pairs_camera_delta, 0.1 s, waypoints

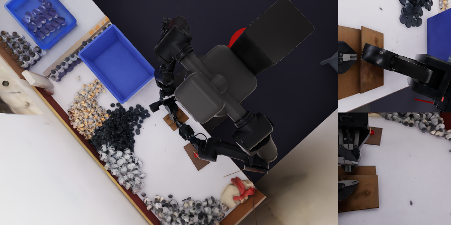R 29 40 1375, 16 76 63, -45 -51 73, 27. L 60 71 1394, -49 -54 69, 76 -64 4, 0. Camera 1418, 0 -5 -100

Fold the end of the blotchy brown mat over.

R: position x=+2 y=-1 z=+3 rotation rx=+0.7 ry=-0.3 rz=-0.1 grip=-1 | L: position x=+5 y=+0 z=+6 rotation rx=-0.2 ry=+1.4 rz=-0.4
